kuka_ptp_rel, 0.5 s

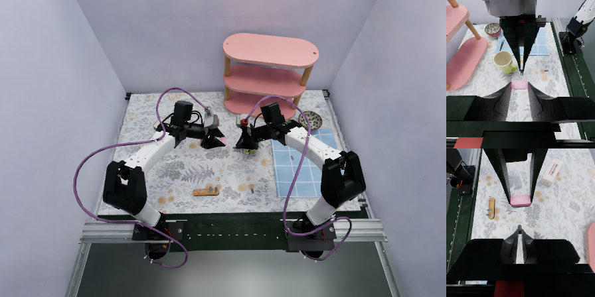R joints 26 95 71 -25 -53 -41, 306 -23 164, 2 89 -47, 100 -3 -1, 7. L joints -21 90 68 -18 62 39, 310 39 201, 3 -95 -31, -100 -2 -4, 36. Camera -177 29 949, 51 1 -86, 0 -100 -1

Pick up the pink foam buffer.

R: PTP_REL {A1 0.53, A2 0.34, A3 -0.79, A4 1.55, A5 0.54, A6 0.19}
R: GRIP(2.4)
L: PTP_REL {A1 -0.12, A2 0.34, A3 -0.28, A4 0.84, A5 0.11, A6 -0.11}
L: GRIP(26.0)
